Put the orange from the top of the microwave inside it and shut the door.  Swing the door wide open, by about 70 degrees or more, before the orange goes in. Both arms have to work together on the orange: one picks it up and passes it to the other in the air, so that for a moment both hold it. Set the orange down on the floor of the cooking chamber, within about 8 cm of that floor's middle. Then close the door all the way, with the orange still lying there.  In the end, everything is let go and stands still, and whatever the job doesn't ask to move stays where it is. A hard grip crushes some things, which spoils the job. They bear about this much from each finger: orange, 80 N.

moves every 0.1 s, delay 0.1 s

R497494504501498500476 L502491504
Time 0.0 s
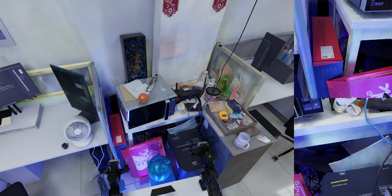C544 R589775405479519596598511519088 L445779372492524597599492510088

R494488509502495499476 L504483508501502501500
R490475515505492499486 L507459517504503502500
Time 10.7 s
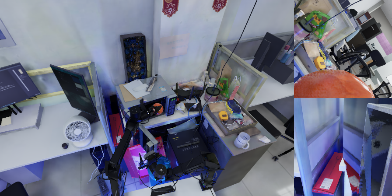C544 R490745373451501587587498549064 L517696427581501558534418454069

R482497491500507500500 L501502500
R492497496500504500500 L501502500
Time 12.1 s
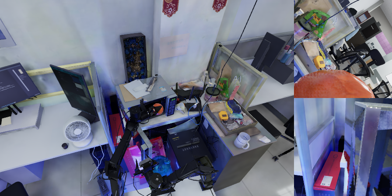C544 R489744361456500590590497544064 L517697426582501558534418454069

R547457509500489501524
R547450523500486501514
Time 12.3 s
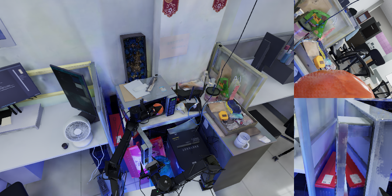C544 R498737359451500587587497548080 L517697426582501558534418454069

R544455522500483499500
R540462526502482495500
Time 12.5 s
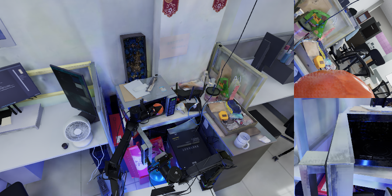C544 R508725364445499583583500555087 L517697426582501558534418454069

R538464532504481493500
R531470541507480489500
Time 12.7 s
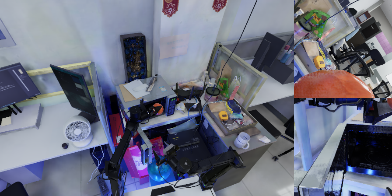C544 R516717370436499577577498563087 L517697426582501558534418454069

R526472546510479488500
R520479550513478486500
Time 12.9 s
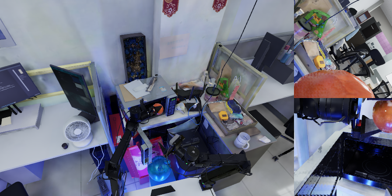C544 R523709381429498571571492570087 L517697426582501558534418455069

R516482551514477486500
R513483547514477487500
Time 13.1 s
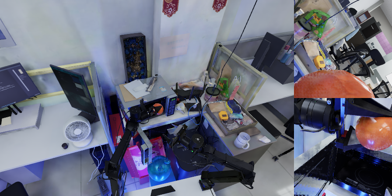C544 R528705393422499563562480576087 L517697426582501558534418455069

R512483543514477489500
R510484535513480492500
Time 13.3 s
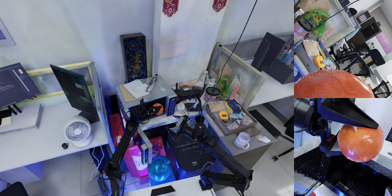C544 R532701404415501553551470581087 L517697426582501558534418455069

R509486530511484495500
R507487520509488497500
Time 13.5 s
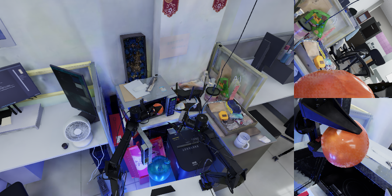C544 R534699412410502544540462583087 L517697426582501558534418455069

R505490514507492498500
R502494505504495499500
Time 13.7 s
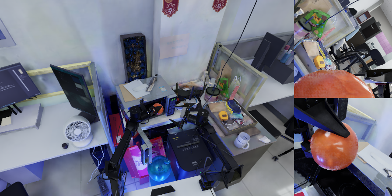C544 R536697416408502539535458584087 L517697426582501558534418455069

R500497501502497500500
R500498499
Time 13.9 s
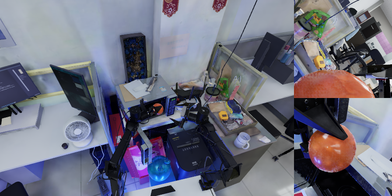C544 R536696417407501536532456584087 L517697426582501558534418455069

hold
hold
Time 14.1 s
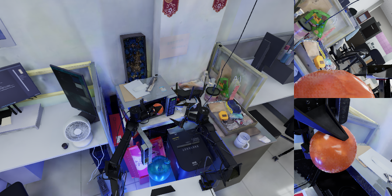C544 R536696417407501535531456584087 L517697426582501558534418455069

R491500503
R482501505
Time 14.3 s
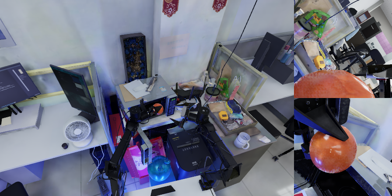C544 R535696417406501535531455584087 L517697426582501558534418455069

R468504510
R460504513
